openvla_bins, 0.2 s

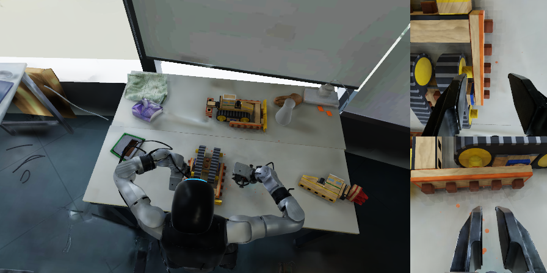R 128 176 1104, -65 16 74, 27 -87 41, 11. L -92 167 1088, 11 43 90, -97 -14 19, 40. Camera 1107, 0 -51 -86

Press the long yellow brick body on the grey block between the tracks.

139 118 124 128 141 154 28 123 118 120 128 128 128 123
